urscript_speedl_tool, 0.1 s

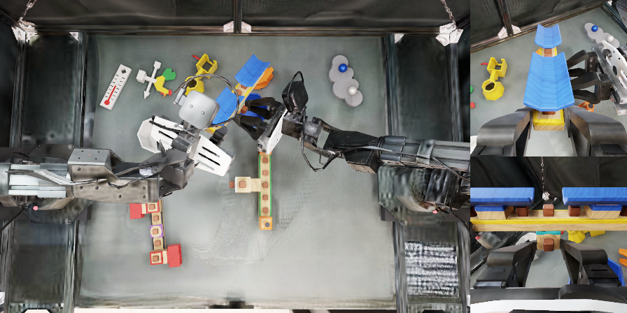R 15 703 171, -88 26 39, 47 47 75, 31. L -37 623 122, 39 74 55, 87 -9 -49, 31. Camera 864, 1 100 10, 100 -1 0

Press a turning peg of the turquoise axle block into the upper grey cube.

speedl(in_tool([-0.007, -0.003, 0.000, 0.00, 0.00, 0.00]), a=5) # right
rq_move(180) # right
speedl(in_tool([0.008, -0.008, 0.008, 0.00, 0.00, 0.00]), a=5) # left
rq_move(184) # left
